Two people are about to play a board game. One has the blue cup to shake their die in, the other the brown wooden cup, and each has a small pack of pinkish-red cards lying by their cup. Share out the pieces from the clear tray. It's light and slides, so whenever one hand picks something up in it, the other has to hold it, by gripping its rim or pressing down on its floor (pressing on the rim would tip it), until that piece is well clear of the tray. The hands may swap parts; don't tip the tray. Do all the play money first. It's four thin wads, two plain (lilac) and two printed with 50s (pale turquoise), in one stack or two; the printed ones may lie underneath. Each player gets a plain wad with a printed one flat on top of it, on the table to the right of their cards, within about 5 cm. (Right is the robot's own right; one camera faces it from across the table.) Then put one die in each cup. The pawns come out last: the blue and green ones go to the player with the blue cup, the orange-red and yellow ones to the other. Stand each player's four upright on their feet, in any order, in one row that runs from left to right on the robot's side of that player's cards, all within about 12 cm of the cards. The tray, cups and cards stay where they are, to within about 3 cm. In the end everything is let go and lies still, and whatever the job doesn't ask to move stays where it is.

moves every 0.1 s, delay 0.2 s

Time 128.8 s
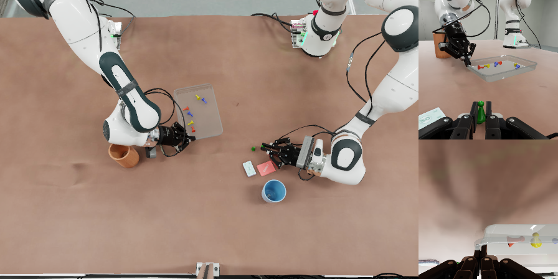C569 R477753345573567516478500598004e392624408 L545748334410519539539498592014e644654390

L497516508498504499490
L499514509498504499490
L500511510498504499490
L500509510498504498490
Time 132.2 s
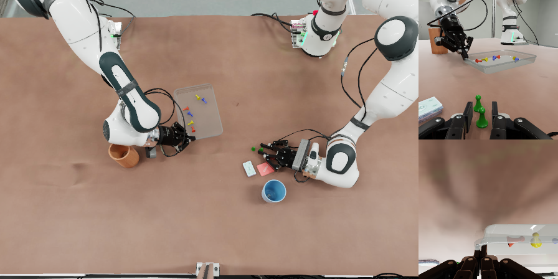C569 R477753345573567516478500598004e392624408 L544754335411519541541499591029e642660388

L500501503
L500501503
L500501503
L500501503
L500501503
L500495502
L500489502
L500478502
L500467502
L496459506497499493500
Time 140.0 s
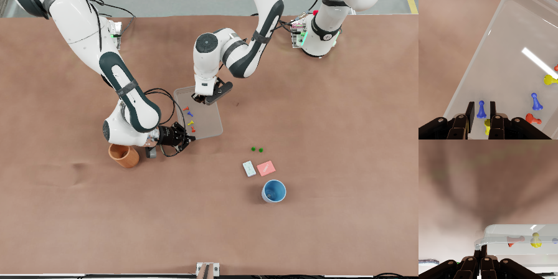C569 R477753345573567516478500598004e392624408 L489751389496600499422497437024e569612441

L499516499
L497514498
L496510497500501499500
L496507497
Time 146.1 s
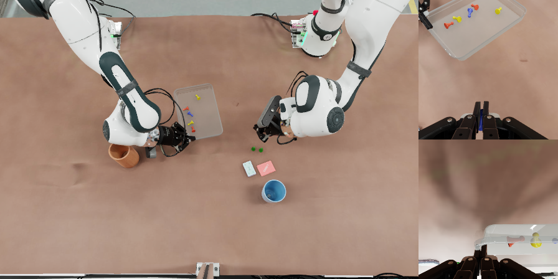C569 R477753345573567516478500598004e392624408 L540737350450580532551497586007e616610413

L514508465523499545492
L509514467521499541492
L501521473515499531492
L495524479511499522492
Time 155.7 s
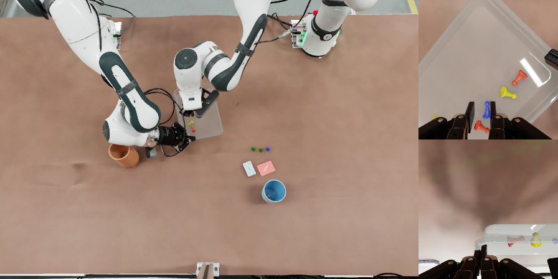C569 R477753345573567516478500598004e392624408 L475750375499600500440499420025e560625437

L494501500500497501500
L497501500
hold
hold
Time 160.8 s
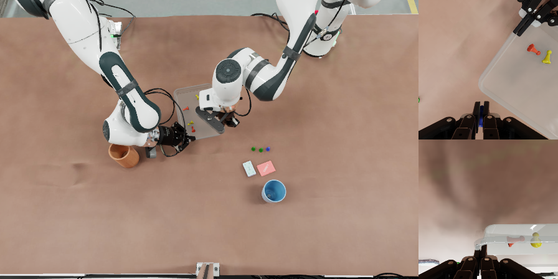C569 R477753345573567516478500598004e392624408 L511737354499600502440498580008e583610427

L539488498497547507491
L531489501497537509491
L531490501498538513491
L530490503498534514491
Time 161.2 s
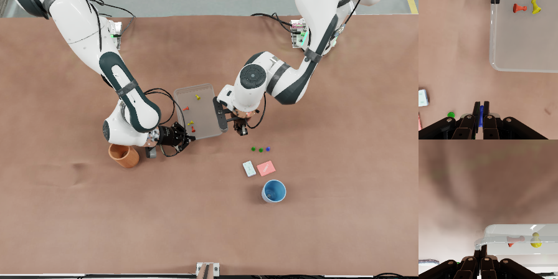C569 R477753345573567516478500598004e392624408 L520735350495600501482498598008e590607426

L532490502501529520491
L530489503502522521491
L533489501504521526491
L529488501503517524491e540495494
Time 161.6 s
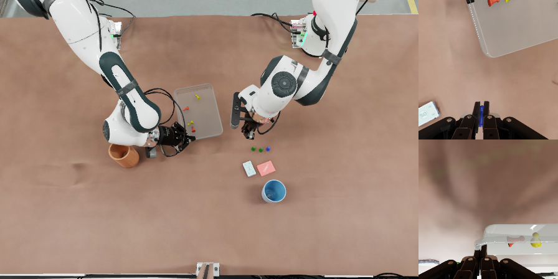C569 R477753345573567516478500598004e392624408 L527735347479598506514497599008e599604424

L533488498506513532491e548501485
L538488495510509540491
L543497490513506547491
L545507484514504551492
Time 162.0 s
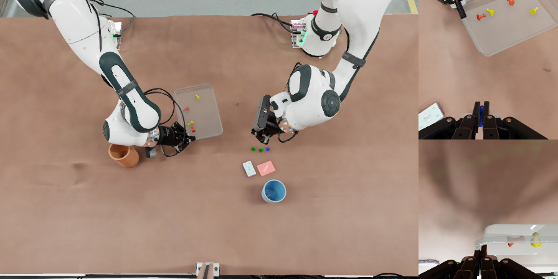C569 R477753345573567516478500598004e392624408 L537732344453587516528498596008e611605419

L540518479514502552492
L533525475514501553492
L521530476511501546492
L513532478508500538492
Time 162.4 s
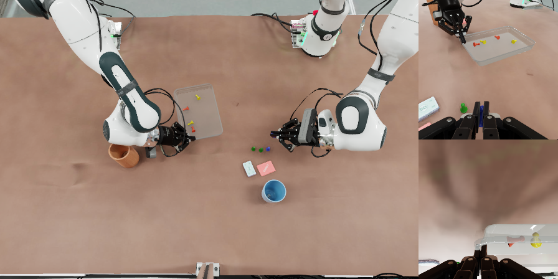C569 R477753345573567516478500598004e392624408 L554735342420553529531496595008e630616407

L502530483504500525492
L496525489501501515492
L493516494498503508492
L494508498497503504492
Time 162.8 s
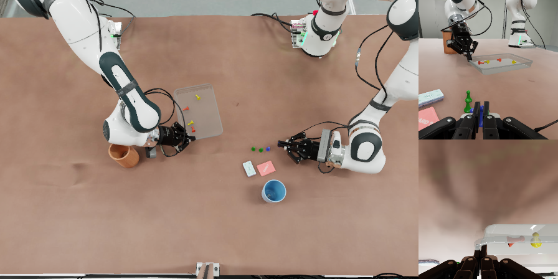C569 R477753345573567516478500598004e392624408 L561747337406518530530496595008e645643393

L496502501497504502492
L498500504497504501492
L500498505497504501492
L501497506497504501492e503501501
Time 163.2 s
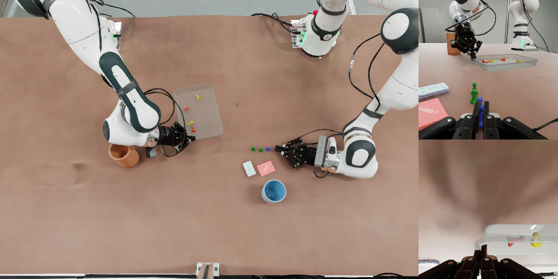C569 R477753345573567516478500598004e392624408 L559753335405514529529497596008e645652391

L501496507497504501492
L501496507497504501492
L501496507497504501492
L501496507497504501492
L500496507497504501492
L500496507497504501492
L500496507498503502492
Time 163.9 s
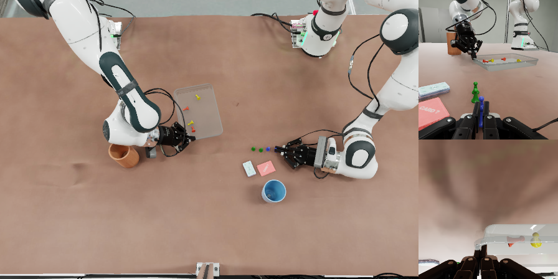C569 R477753345573567516478500598004e392624408 L559753334406515529529497596008e645652391

L501496506498503502492
L501496506498503502492
L501497506498502502492
L501496506498502502492
L500496506498502502492
L500496506498502502492
L500496506498502502492
L500496506498502502492
L501497505
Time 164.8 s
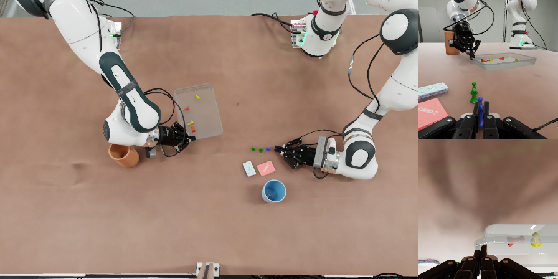C569 R477752345573567516478500598004e392624408 L559753335406515531531498595008e645653391

L501497504
L501497502
L501497502
L500497502
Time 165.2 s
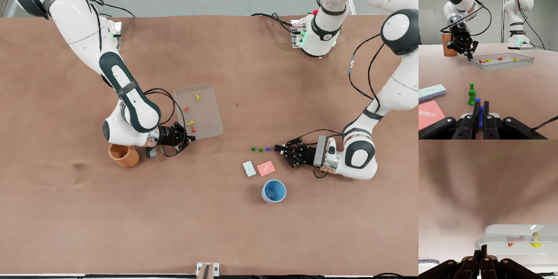C569 R477752345573567516478500598004e392624408 L559753335406514532532500595008e646653391

L500498502
L500498502
L500498502
R500500500500500500523 L500498502500501500522
R500500500500500500523 L500498502500501500522
R500500500500500500523 L500498501500500500522
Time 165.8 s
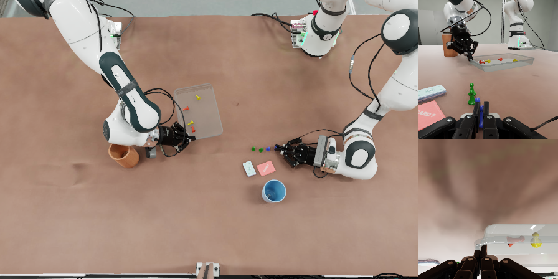C569 R477752345573567516478500598004e392624408 L559753336406514532532500595008e646653391

R501498501500500500511 L501498501500500500510
R502495500
R502493499
R502493499
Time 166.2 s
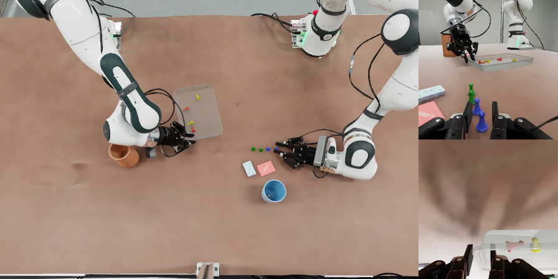C569 R476754345572567516479500598027e392625408 L559753336406514532532500595030e646653391

R501493499
R501494499
R500494500
R500495501
R500490502 L500494501
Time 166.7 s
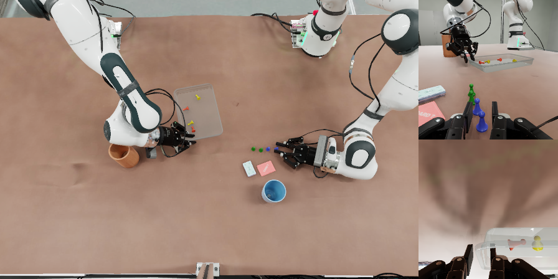C569 R477754345572567516479500598027e392625408 L560752336406514532532500595029e646653391

R499485502 L500489501
R499474503 L500479502
R499464504 L500470502
R494458514500500505500 L494463506499504496500
R489456526500500510500 L488460509499507493500
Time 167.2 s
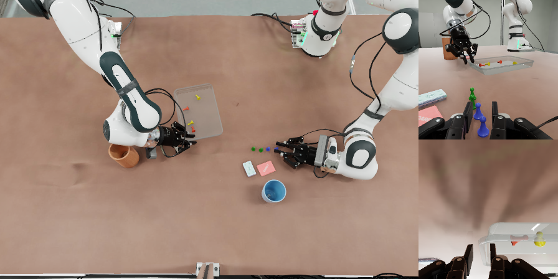C569 R478751343573567515479502598027e392623409 L559750335406513532532501595029e646652391

R479465548497499523500 L473467517497515487500
R472473566494499534500 L460476524494522481500
R467484581492500543500 L447487528490527477500
R466490586491500544500 L438494529487530476500
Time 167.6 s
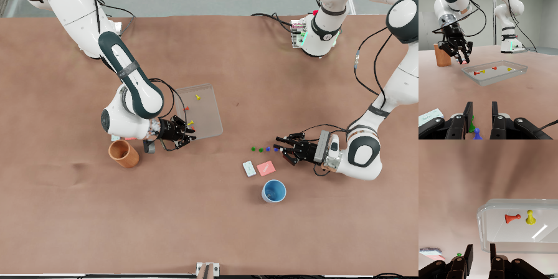C569 R477742347565575513478502597027e392615417 L556740338410517540541504591029e643644393

R470494569492501533500 L454498517490521481500
R468503560492501529500 L454501513488521482500
R463512552492501529500 L456503513485523483500
R465518537494501524500 L452504515482527482500
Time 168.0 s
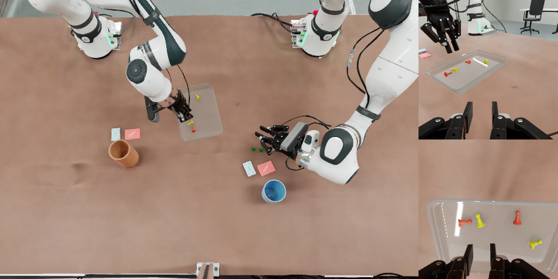C569 R472739371526596505475502597027e395604437 L537736349433540562569503573029e625636393

R474519528496502517500 L443501517479529483500
R480517515498501509500 L436500519477530484500
R482515504499502505500 L435500519476530486500
R484513498499502504500 L444505515477526489500
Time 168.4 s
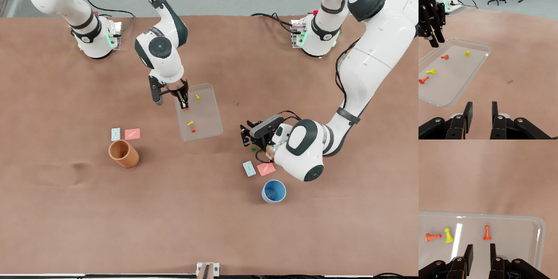C569 R467744382508600500474502597027e397602443 L523738357461561569588503547029e610635394

R487511497499501503500 L452510510480521492500
R489508498 L470515502485513494500
R490506499 L483518496490507496500
R491505499 L492518491495502498500
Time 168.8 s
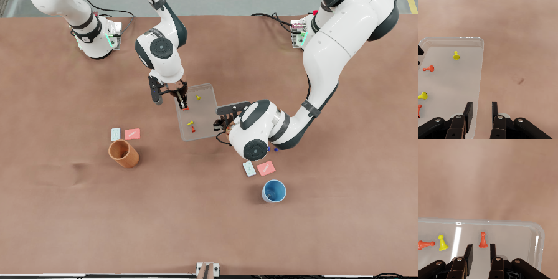C569 R466747382506600499475502597027e398603443 L508739364484576563598503522029e596634398

R491504500 L496518489497499499500
R491504500 L495515489
R491504500 L493512490
R491504500 L492507492
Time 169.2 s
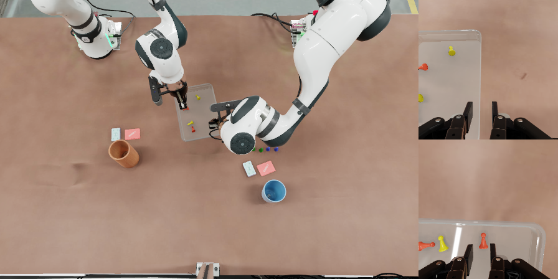C569 R465747381506600499475502597027e398603443 L507743364489579560598501518029e592635399

R491504500 L491504492
R491503499 L491503492
R493502499 L492502492
R496501499 L492503493
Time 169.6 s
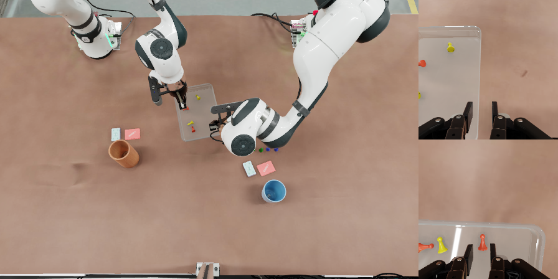C569 R464748382505600499474502597027e398603443 L507745364488579560598501518029e592636398

R497500499 L492503493
R498500499 L492503493
R498500499 L492503493
R498500499 L492503493
R498500499 L492503493
R498500499 L492503494
R498500499 L494503496
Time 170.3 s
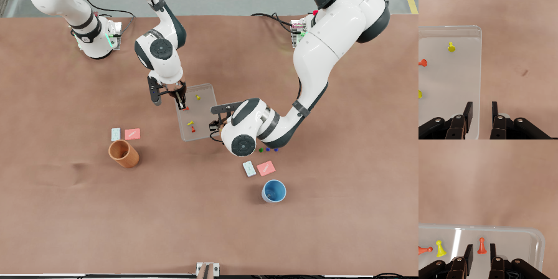C569 R464748382505600499475502597027e398603443 L506745363488580559598501518029e591637398

L496502498
L498501499
hold
hold
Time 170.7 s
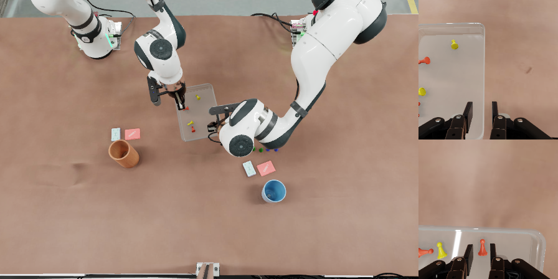C569 R463748381504600499475502597027e398603443 L505746362488580559598501518029e590638398

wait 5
R501499500 L499504500
L498509500501498500500
R501499499 L497514500502498499500
R501499498 L496517500502498499500
R501499498 L496517500503498499500
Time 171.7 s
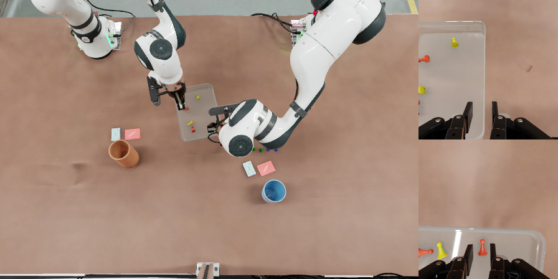C569 R463748381504600499475502597027e398603443 L505747362488580558598501518029e590638398

R501499498 L496515500502498499500
R501499498 L497510500502498499500
R502499498 L497507500
R502499499 L498502500
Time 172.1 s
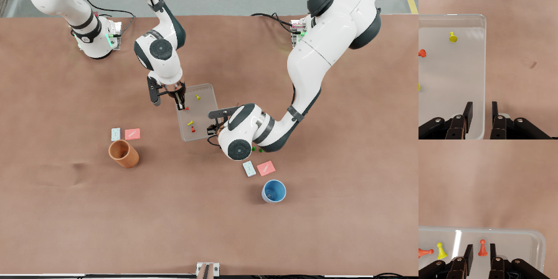C569 R463748381504600499475502597027e398603443 L504753362488579560598500519029e588642397

R502499499
R502499499
R502499499
R502499499
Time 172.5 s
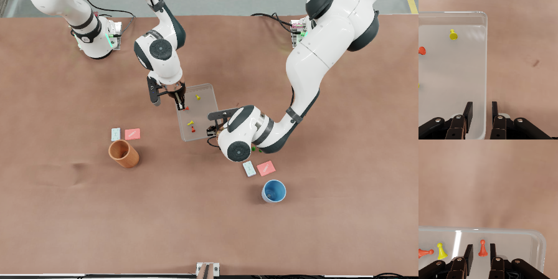C569 R463748381504600499475502597027e398603443 L504753362488579560598500519029e588644397

R502499499
R502499499
hold
hold
hold
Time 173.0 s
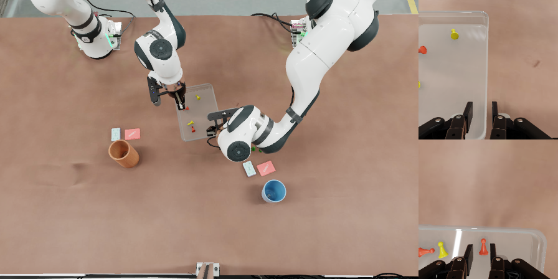C569 R463748381505600499475503597027e398603443 L504753362488579560598500520029e588644397

hold
L500500500501500501470
L500500500501500501470
L500500500500500501472
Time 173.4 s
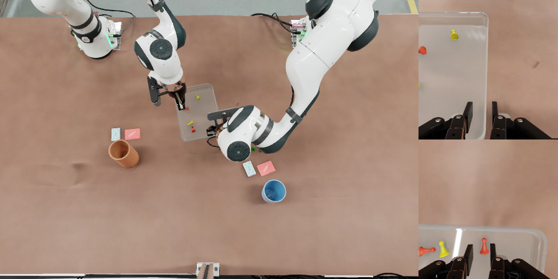C569 R464748381505600499475503597027e398603443 L504753362488579560598499520028e588644397

L499500500500500501489
hold
hold
hold
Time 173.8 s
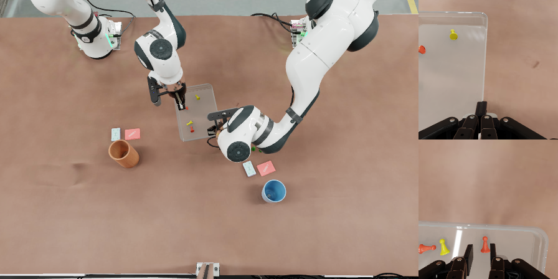C569 R464748381505600499475503597027e398603443 L504753362488579560598499521002e588644397

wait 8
R499506500500499501500
R497512501
R497518501501499502500
R498523500501499503500
R500522499
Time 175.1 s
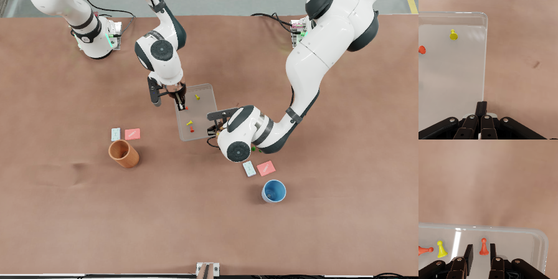C569 R463749381503600499475501597027e399604442 L504753362488579560598499520002e588644397

R502521498500499502500
R502516498
R503511498
R503506497
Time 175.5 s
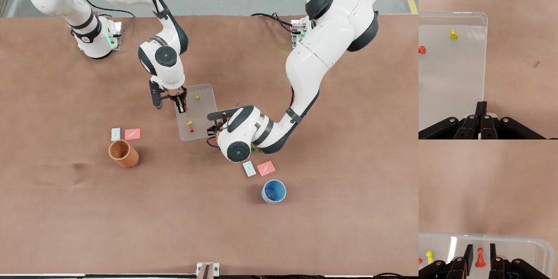C569 R462756382499600501474499597027e402607441 L504753362488579560598500520002e588644397

R503502497
R502500498
R502501499
R502500499
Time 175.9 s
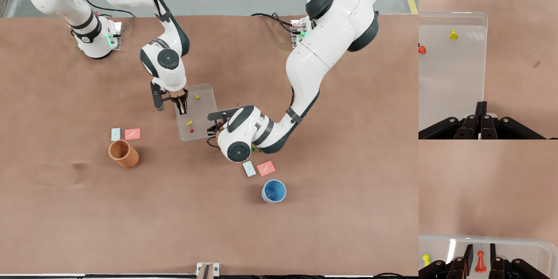C569 R462758381499600501474499597027e404608440 L504753362487579560598500520002e588644397

R502500499
R502500499
R502501499
R502501499
R502501499
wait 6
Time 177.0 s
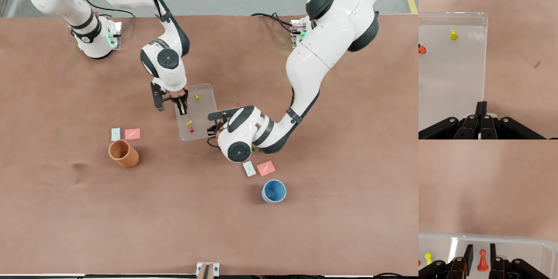C569 R463758381500600500474500597027e404608440 L504753362487579560598500521002e588644397

hold
R499500502
R499500502
R499500502
R499500502
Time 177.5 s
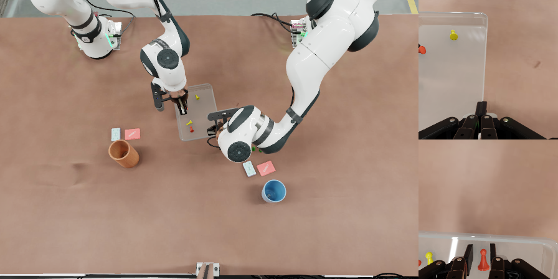C569 R463758381500600500474500597027e404608440 L504753362487579560598500521002e588644397

R499500502
R499500502
R499500502
R499500502500499500474
R499500502500499500474
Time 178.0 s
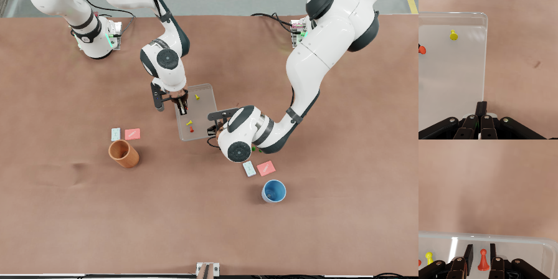C569 R463758381500600500474500597027e404608440 L504753362487579560598500521002e588644397

R499500502500500501474
R498501501500500501490
R497500500500500501493
R497500500500500501493
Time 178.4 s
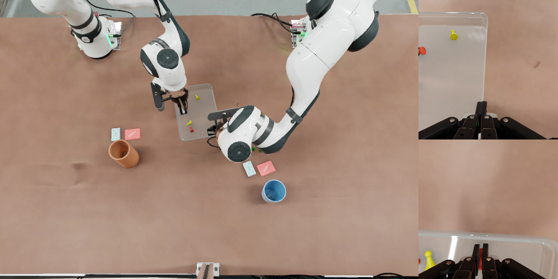C569 R463758381501600500474500596008e404608440 L504753362487579560598500521002e588644397

R498500500500500501493
R497500500
R497500500
R498500500
R497500500
R498494500
R497488500
R497471500500499501493
R497455500500497501493
R492435500500486501493
R488421501500475501493
R481414501500459502493
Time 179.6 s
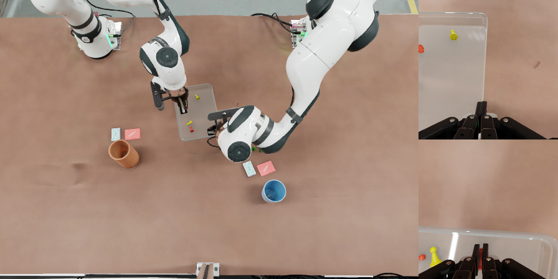C569 R464752380501600500470501595008e400605441 L504753362487579560598500521002e588644397

R474413501500447502493
R468419500499438502493
R466425499499434502493
R466440499498432502493
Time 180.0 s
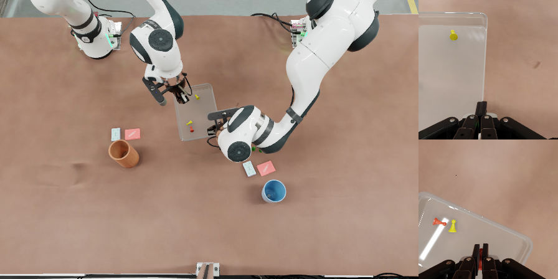C569 R462732380502600501435501576008e389598445 L504753362487579560598500520002e588644397

R467452499498432502493
R468469498498431502493
R468482498498431503493
R468490497497431503493
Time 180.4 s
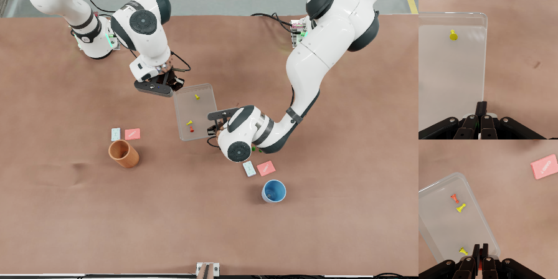C569 R455715378503600502401503514008e377592450 L504753362487579560598500520002e588644397

R468493497497431503493
R468492497497431503493
R469490496497431502493
R469489496496431501493
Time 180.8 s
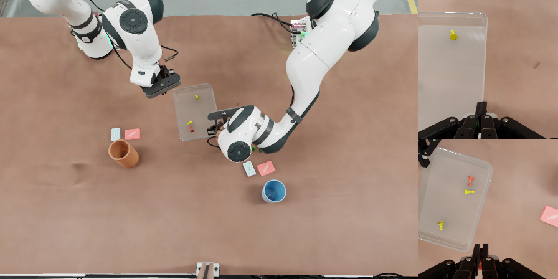C569 R449714377503600502417504444008e373591451 L504753362487579560598500520002e588644397

R469489496496431501493
R471489496496436495493
R476489497496453494493
R478490497497458489493
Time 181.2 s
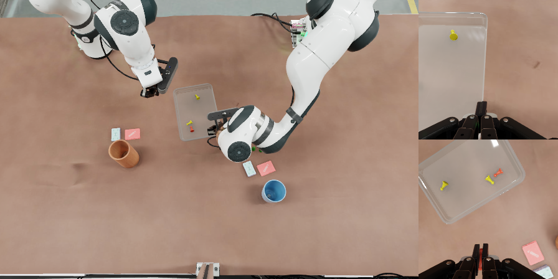C569 R443714376502600503476503403008e370590452 L504753362487579560598500520002e588644397

R483490500499468489493
R484494502503472483493
R486495502504479481493
R485498501507480477493
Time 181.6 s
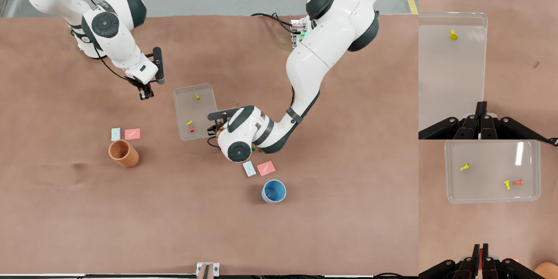C569 R438714375513599505524502403008e365590454 L504753362487579560598500520002e588644397

R487498500506483478493
R487507502510487473493
R491507503509492478493
R489518501514494472493
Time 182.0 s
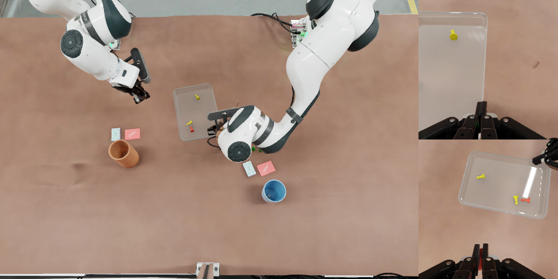C569 R434715374532593515540500408008e362590453 L504753362487579560598500520002e588644397

R488530499517496468493
R490527496515497473493
R486537488516498470493
R488542486518498467493
